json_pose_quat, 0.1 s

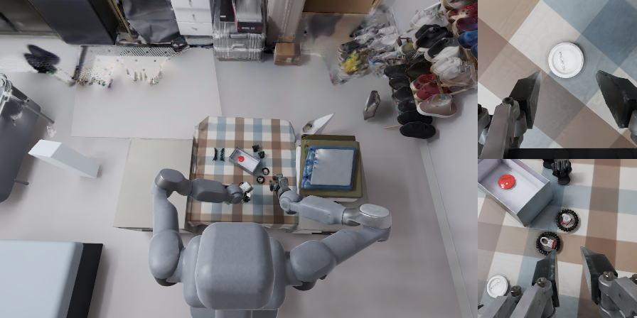R 428 -207 182, 55 15 -82, 26 -97 0, 25. L 362 -53 65, 20 -24 -95, -77 -64 0, 52. Camera 63 1 1528, 34 0 -94, 3 -100 1
{"right": {"position": [0.428, -0.207, 0.182], "rotation": [0.040, -0.946, -0.122, -0.296], "gripper": 0.025}, "left": {"position": [0.362, -0.053, 0.065], "rotation": [0.068, 0.893, -0.421, 0.141], "gripper": 0.052}}

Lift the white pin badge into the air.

{"right": {"gripper": 0.024}, "left": {"position": [0.365, -0.052, 0.057], "rotation": [0.066, 0.890, -0.429, 0.140]}}
